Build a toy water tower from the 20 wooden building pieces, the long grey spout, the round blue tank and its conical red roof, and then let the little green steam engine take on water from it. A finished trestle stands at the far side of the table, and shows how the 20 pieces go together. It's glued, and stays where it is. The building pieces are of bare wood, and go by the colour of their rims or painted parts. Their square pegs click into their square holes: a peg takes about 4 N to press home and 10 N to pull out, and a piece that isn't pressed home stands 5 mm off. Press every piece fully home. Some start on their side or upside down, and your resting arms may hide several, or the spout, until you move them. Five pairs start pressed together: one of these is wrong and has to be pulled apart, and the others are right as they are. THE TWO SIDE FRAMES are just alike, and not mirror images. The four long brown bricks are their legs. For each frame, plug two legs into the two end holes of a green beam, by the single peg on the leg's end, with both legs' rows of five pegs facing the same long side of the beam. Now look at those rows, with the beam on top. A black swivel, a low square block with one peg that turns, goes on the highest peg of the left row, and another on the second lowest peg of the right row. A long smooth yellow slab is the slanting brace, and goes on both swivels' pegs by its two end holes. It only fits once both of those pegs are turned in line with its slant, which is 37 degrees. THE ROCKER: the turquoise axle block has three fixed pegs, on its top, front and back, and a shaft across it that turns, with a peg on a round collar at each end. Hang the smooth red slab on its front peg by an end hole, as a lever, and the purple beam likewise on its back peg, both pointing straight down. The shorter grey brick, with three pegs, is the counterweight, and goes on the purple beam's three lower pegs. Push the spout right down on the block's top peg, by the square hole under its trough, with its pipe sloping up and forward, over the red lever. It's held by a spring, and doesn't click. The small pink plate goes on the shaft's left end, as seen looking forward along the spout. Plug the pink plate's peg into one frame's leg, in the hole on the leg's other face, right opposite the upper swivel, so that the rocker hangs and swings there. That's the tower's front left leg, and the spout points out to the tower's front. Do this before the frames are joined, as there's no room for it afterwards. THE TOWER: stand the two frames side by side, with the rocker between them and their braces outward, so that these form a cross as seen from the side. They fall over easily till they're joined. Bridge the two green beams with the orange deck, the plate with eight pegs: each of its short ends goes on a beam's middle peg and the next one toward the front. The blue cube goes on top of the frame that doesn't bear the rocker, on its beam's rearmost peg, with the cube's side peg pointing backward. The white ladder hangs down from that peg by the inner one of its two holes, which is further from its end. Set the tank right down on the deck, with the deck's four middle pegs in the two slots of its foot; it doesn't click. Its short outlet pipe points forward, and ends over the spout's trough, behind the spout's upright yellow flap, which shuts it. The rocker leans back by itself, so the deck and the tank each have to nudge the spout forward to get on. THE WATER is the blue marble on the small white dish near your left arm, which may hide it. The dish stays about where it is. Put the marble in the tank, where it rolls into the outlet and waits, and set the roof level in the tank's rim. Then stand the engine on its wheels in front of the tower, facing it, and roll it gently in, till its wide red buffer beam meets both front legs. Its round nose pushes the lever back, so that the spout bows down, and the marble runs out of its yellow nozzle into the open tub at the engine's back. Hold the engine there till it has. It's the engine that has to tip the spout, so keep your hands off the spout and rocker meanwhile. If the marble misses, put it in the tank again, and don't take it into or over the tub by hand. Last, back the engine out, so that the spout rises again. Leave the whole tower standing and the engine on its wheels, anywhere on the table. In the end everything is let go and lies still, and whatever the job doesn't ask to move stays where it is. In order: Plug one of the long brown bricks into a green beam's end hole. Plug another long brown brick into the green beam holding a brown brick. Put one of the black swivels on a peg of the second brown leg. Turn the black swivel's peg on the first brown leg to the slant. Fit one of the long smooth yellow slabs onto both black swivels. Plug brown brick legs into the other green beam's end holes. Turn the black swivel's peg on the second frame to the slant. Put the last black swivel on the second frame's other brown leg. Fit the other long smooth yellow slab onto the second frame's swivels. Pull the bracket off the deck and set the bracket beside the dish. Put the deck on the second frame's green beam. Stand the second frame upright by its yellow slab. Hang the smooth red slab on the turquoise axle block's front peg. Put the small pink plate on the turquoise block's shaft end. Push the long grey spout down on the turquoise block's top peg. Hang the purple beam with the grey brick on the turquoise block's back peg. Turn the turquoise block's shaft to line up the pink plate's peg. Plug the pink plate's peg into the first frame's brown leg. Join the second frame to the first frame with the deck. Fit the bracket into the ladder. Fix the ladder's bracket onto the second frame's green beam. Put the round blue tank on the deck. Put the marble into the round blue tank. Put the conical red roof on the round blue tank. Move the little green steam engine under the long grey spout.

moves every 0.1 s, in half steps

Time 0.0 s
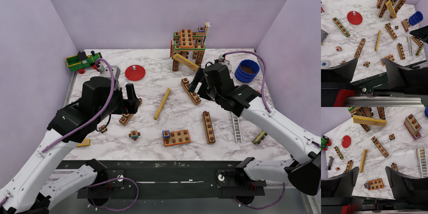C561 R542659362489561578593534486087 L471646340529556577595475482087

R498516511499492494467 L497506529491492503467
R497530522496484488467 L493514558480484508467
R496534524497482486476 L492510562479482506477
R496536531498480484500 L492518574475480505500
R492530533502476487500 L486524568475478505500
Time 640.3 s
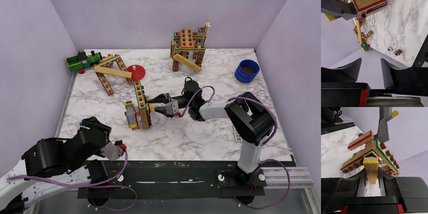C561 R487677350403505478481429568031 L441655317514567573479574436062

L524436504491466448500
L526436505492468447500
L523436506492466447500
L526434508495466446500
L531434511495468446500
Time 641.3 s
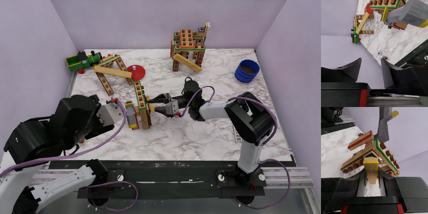C561 R487677350403505478481429568031 L446636322512567574546562436062

L551474539484464451500
L552480542483464453500
L548484547483462453500
L546486550485462454500
L542488552485460454500
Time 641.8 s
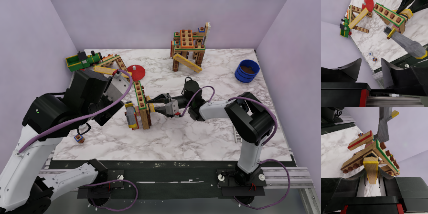C561 R487677350403505478481429568031 L452636330507574566571543444062

L541488554488460453500
L539488557488460453500
L538490559488460453500
L533488563489460455500
L532492564491460456500
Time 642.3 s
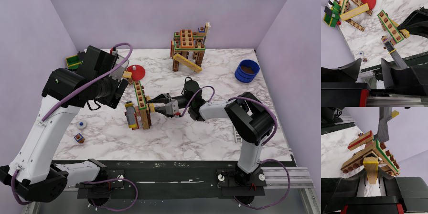C561 R487677350403505478481429568031 L456638341504581558590522463062

L526496565490458457500
L525500567490458457500
L520498571493458457500
L517500572492458458500
R501500498 L513500574492456458500
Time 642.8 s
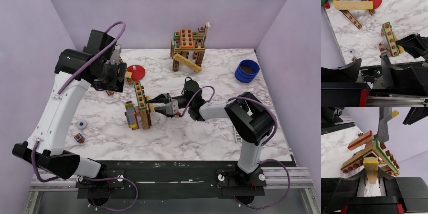C561 R487677350403505478481429568031 L457643352503587550599503489062

R502502497502500501490 L511500577494456458500
R501504496504500501490 L505504575493456460500
R502506494 L501508575493456460500
R503506492506500502490 L498506578495456461500
R504508493506500502490 L494508578495456461500
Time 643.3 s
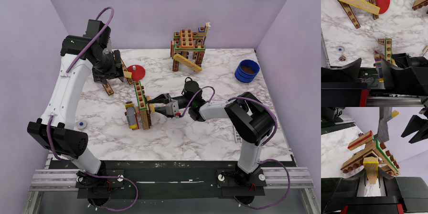C561 R487677349403505478481428567031 L455648365504590543597486519062

R506508492508500503490 L490510577495456461500
R504508493508500503490 L487510578495456461500
R503508492508500503490 L481510579497456462500
R503508492508500503490 L480512578497454462500
R503508492508500503490 L475514574496454463500
